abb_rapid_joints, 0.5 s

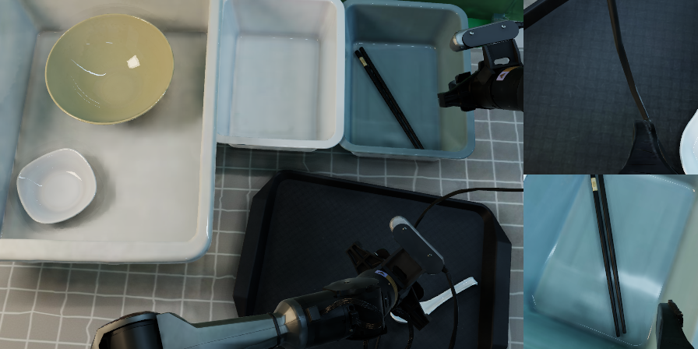R joints 1 115 -108 14 56 -25, 522 -236 181, 49 19 -85, 37 -93 0, 30. L joints -68 114 -87 26 40 -43, 238 -152 104, 40 -39 -83, -71 -71 -1, 33. Camera 14 36 1015, 37 3 -93, 8 -100 0
T_ROB_R: MoveAbsJ [0.5,115.3,-108.0,13.6,56.2,-24.6], vmax, fine, tool0;
T_ROB_R: g_MoveTo 29.9;
T_ROB_L: MoveAbsJ [-68.4,113.8,-87.3,26.3,40.3,-42.7], vmax, fine, tool0;
T_ROB_L: g_MoveTo 32.9;

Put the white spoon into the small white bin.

T_ROB_R: MoveAbsJ [0.3,114.9,-107.6,14.0,56.4,-25.0], vmax, fine, tool0;
T_ROB_L: MoveAbsJ [-70.8,121.3,-95.6,21.9,39.8,-34.8], vmax, fine, tool0;
T_ROB_L: g_MoveTo 34.4;
